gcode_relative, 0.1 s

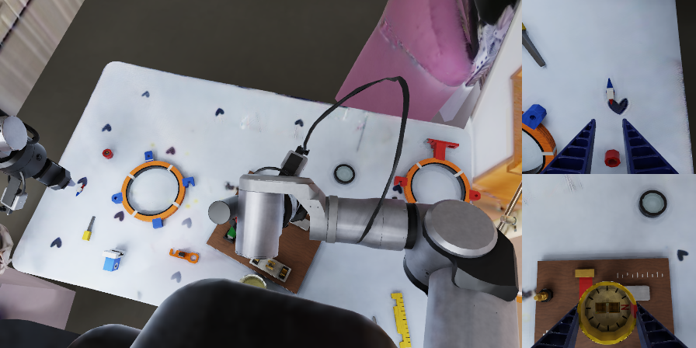R 388 -16 164, 48 -13 -87, -26 -96 0, 52. L 327 559 73, 0 0 -100, 29 96 0, 29. Camera 140 -12 915, 36 8 -93, 23 -97 0

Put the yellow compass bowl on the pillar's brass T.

T1 G91 G1 X0.3 Y-0.2 Z-0.9 A0.0 B0.0 C0.0 S10.1
T2 G91 G1 X0.0 Y0.0 Z0.0 A0.0 B0.0 C0.0 S28.8
